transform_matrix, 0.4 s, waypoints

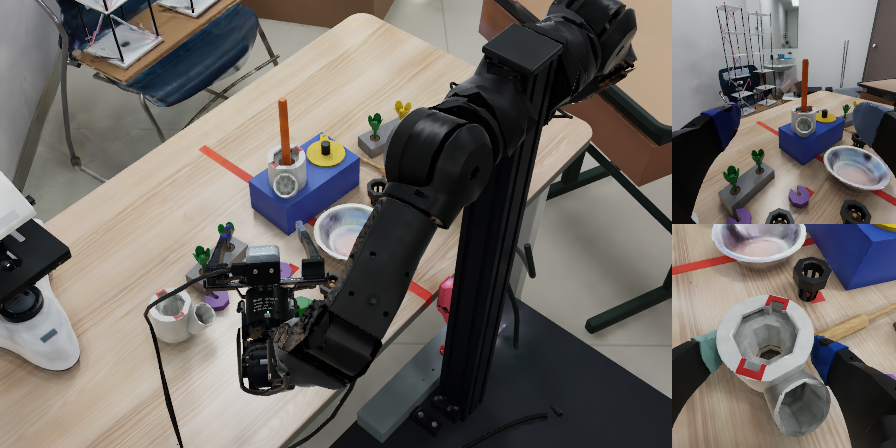R 204 -181 55, 32 83 -46, 94 -35 1, 64. L 233 208 230, 70 -67 24, -69 -72 -1, 89. Camera -372 735 1126, 45 -50 -74, -74 -67 0
right matrix: 0.153 0.936 0.317 0.204 0.437 -0.352 0.828 -0.181 0.886 0.012 -0.463 0.055; gripper: 0.064
left matrix: -0.178 -0.693 0.699 0.233 0.162 -0.721 -0.674 0.208 0.971 -0.007 0.240 0.230; gripper: 0.089

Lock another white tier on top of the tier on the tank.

right matrix: 0.181 0.914 0.364 0.251 0.428 -0.406 0.807 -0.132 0.886 0.010 -0.464 0.185; gripper: 0.023
left matrix: -0.179 -0.693 0.698 0.233 0.163 -0.721 -0.674 0.208 0.970 -0.007 0.242 0.230; gripper: 0.090
